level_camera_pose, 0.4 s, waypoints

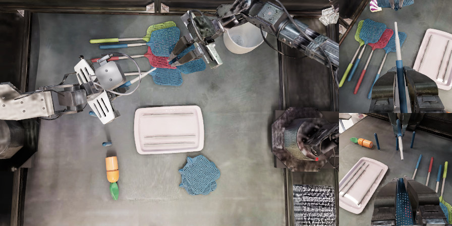R 35 670 202, -75 51 -42, -49 0 87, 8. L -93 670 135, 58 76 30, 46 0 -89, 11. Camera 854, 4 99 10, 100 -4 0
R509667301425551458451500587008 L477667284558576530546500411011

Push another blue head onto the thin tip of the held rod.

R507666299425549456450501587000 L477667284558576530546500411000
